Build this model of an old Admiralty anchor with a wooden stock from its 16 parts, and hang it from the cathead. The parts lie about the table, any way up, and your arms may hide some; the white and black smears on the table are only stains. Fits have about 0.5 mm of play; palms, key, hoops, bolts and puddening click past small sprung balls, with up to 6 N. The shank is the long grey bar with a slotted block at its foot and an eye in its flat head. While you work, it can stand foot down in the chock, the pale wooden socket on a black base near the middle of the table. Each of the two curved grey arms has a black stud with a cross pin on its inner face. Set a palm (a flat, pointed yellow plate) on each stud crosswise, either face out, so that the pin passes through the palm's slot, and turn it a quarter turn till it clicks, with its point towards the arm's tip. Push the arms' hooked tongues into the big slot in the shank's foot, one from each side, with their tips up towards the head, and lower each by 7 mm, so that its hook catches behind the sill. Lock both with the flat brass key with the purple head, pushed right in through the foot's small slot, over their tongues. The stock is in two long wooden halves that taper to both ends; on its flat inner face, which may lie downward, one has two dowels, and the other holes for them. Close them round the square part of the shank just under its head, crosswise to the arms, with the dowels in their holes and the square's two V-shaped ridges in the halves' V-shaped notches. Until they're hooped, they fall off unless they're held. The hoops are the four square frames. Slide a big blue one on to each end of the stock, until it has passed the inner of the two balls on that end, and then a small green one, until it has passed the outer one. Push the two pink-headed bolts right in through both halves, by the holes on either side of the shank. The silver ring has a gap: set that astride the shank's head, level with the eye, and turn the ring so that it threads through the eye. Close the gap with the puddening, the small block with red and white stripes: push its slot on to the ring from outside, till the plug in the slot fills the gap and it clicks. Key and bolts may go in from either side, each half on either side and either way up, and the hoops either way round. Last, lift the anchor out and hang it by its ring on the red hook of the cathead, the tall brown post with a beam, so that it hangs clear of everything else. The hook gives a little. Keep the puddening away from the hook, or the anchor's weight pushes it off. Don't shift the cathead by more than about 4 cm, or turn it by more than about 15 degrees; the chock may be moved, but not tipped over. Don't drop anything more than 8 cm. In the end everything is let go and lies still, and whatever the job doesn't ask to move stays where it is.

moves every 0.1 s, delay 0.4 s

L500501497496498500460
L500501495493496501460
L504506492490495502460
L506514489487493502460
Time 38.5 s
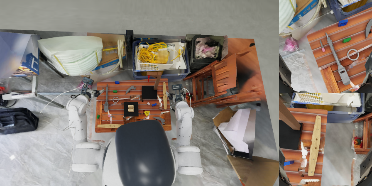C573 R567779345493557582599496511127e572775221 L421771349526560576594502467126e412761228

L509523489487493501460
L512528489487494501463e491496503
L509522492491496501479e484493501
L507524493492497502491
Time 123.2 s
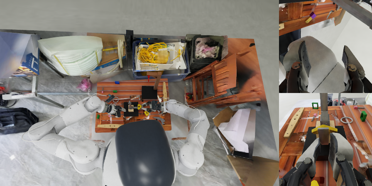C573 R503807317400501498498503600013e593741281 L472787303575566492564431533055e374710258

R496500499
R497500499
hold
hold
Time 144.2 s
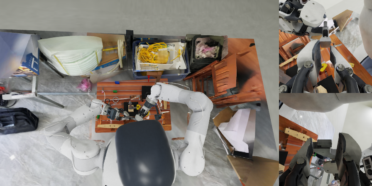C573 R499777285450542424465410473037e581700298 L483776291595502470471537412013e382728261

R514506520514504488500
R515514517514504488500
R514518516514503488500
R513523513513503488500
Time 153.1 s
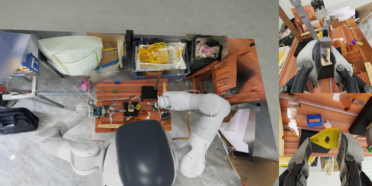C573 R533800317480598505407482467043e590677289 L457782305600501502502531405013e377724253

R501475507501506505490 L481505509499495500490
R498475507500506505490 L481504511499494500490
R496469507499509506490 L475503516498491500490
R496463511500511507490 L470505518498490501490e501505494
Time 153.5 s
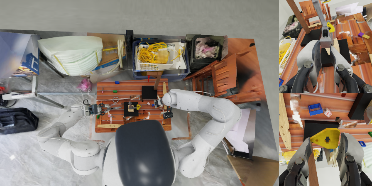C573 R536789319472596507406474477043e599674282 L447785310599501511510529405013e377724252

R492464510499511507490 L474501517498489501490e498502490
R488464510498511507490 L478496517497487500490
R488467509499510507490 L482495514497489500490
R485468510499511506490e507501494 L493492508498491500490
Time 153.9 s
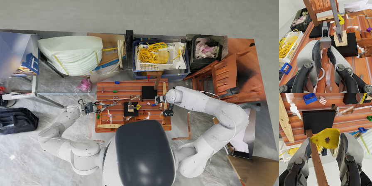C573 R535778322466594510406467489043e604671275 L438786316598501521520527406013e377725252

R480469509497512506490 L501489504499492500490
R479472508497509506490 L504489501499494499490
R477476506497509505490 L503495500
R473477506496511505490 L501499499
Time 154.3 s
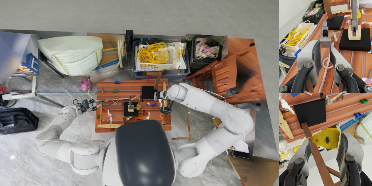C573 R532765326459590513409458506043e607669271 L430785323593503537535524410013e376723248

R473480505496510505490
R471484504496509505490
R467486502494510504490
R467487502494509504490
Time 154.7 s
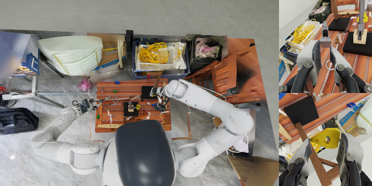C573 R524756328455588515414453521043e607669271 L431782324590503543541523412013e374720245

R466490502494508503490
R464494501494508503490
R462495499494508503490
R477497499496505502490
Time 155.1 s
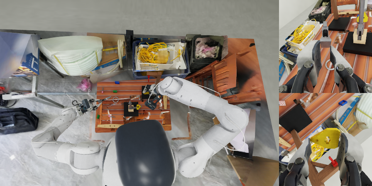C573 R511749330451586515424449540043e600667276 L431782324590503543541523412013e374720245

R477499499496504502490
R469502499494507503490
R462503497493506503490
R477502498496503501490
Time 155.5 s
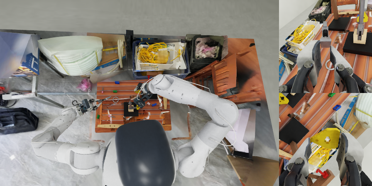C573 R497746331449585514431450553043e591665281 L431782324590503543542523412013e374720245

R477504498496503501490
R469507497494506502490
R463509495493505502490
R477505497495503501490
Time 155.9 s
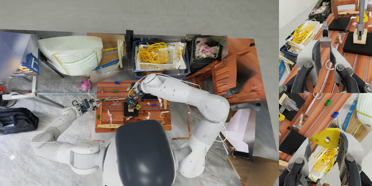C573 R487747330448584511438453563043e583665285 L431782324590503543542523412013e374720245

R478507497496503502490
R472511496494504502490e481516511
R466515492492504502490e476521513
R477508495495502502490
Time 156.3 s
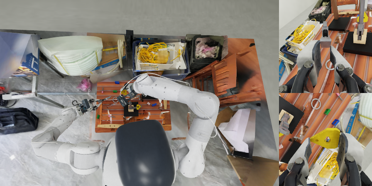C573 R475750329447584508443458571043e572668290 L431782324590503543542523412013e374720245

R478509495496502501490
R473513495494503502490
R467517491493503502490
R480511496496502501490
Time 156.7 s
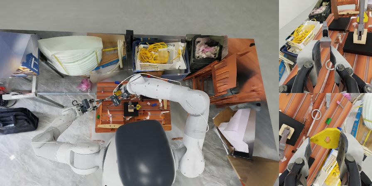C573 R464755328445584504448462577043e565673294 L431782324590503543542523412013e374720245

R480511495496502501490e487518505
R478514495495503502490e485523506
R476515491494501502490
R481512494495501501490
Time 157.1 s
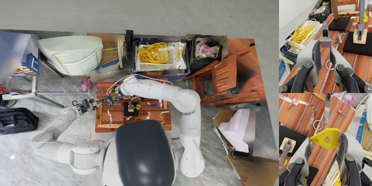C573 R454761326444583500452468582043e556679296 L431782324590503543542523412013e374720245

R487507497497501501490
R490506497498501501490
R491506498
R491506497498501501490e496515502
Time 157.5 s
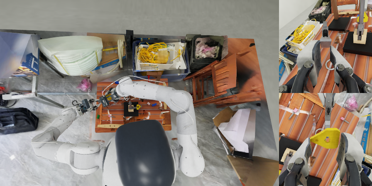C573 R446766324443582496455472585043e551685298 L431782324590503543542523412013e374720245

R493505498e498515503
R493503497497501501490
R494502498
R494503498
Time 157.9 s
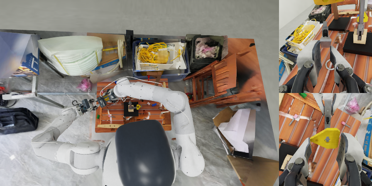C573 R442769323442581495456474586043e547688298 L431782324590503543542523412013e374720245

R494503498499500501490
R496502498
R498500499e501507501
Re502506501
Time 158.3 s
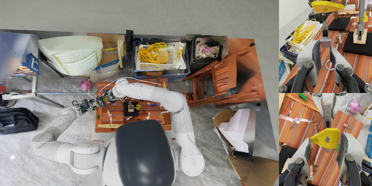C573 R440771323442581494457476587043e546693299 L431782324590503543542523412013e374720245

R498498499
R499498500
hold
hold
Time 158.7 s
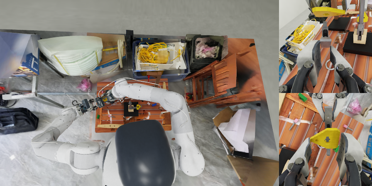C573 R439772322441581493457476587043e545695299 L431782324590503543542523412013e374720245

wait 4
R498503500
R496505500
R495506499
R496507499500499499490
R497507499
R496507499e497513500
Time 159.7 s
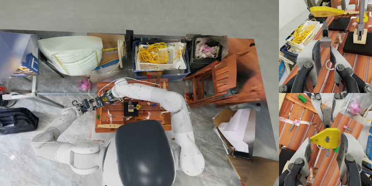C573 R438772322441580493458476587043e545696299 L431782324590503543542523412013e374720245

R497506499e499513501
R497502498
hold
hold
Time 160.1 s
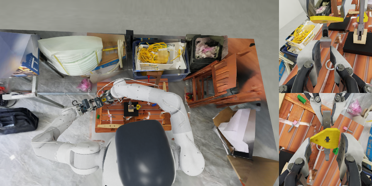C573 R437775322442581493457476587043e543698298 L431782324590503543542523412013e374720245

hold
hold
R499500500495502501490
R499500500491505502490
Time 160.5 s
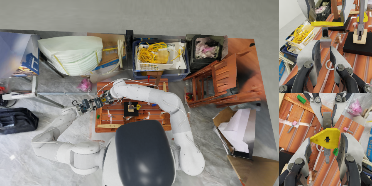C573 R436776322442581493457476587043e543701299 L431782324590503543542523412013e374720245

R499501501489507502490
R499501500489508502490
R499501501494505502490
Re502508501
Re501506500
hold
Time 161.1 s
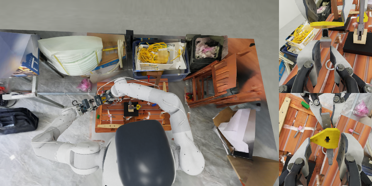C573 R436776322439578487464487592043e543703299 L431782324590503543542523412013e374720245

hold
R499502500
R498503500
R497504499
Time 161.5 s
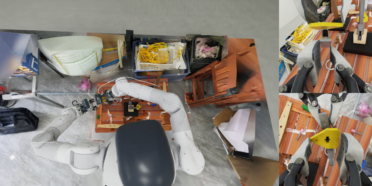C573 R436776322437577486466489594043e544706299 L431782324590503543542523412013e374720245

R496504498
R496505499
R497505499
R497505499 L502499499
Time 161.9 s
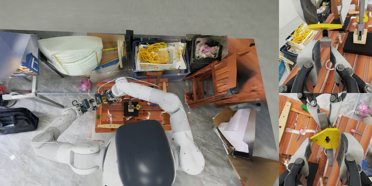C573 R435776322437577486467489594043e543706299 L431782324590503543542523412013e374720245

R496506499e496510498 L503498499
R497505499e497510498 L504497499
R497503499 L505496499
R498502500 L506495500
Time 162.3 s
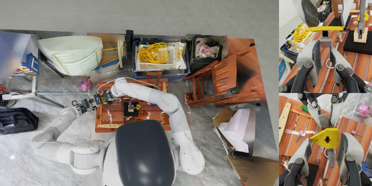C573 R434777322437577486466490594043e542707299 L430782324590504544542523412013e374720245

R499502500 L506494500
R499502500 L506494500
R499502499 L506494500
R499502499 L506494500
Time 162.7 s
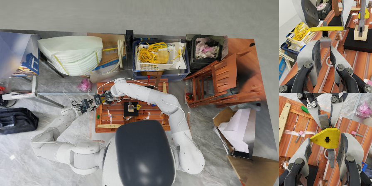C573 R433779322437577486466490594043e542709298 L429783324589505544542523412013e373720245

R499502500 L506494500
R499502500 L506494500
R499502499 L506494500
R499502499 L506494500
R499502499 L506494500
R499503499 L506494500
R498503499 L506494500
R499503499 L507494500
R499503499 L507494500
R499503499 L507494500
R499503499 L507494500
R499503499 L507494500
R499503499 L507494500
R499503499 L507494500
R499503499 L507494500
R502498500 L507494500
R505493501 L507493500
R504494501 L506494500
R501497501 L503496500
L502498500
L502498500
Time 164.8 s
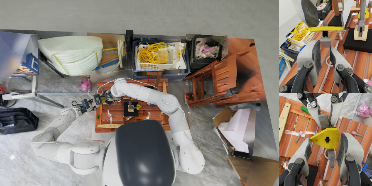C573 R434778322437577486466490594043e542709298 L430783324590505544542523412013e374720245

L502498500
L502498500
L502498500
L502498500
L502499500
R499502500
R498503500
R496505500
R496506499 L502499499
R497505499 L503498499
R497505498 L504497499
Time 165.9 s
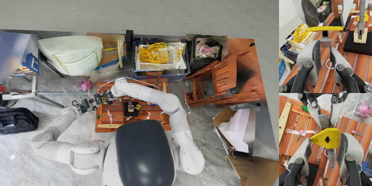C573 R434777322437577486466490594043e543709299 L431782324590503544542523412013e374720245

R498505498 L505497499
R498504498 L505496499
R498504498 L505496499
R499504498 L506496499
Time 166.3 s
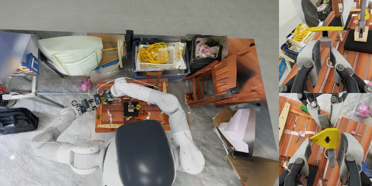C573 R434778322437577486466489594043e542709298 L430783324590504544542523412013e374720245

R499503498 L506496499
R499503498 L506495499
R499503498 L506495499
R499503498 L506496499
R499503498 L506496499
R499503499 L506495499
R498504499 L506495499
R498504498 L506496499
R499504498 L506495499
R499504498 L506495499
R499504498 L506495499
R499504498 L506495499
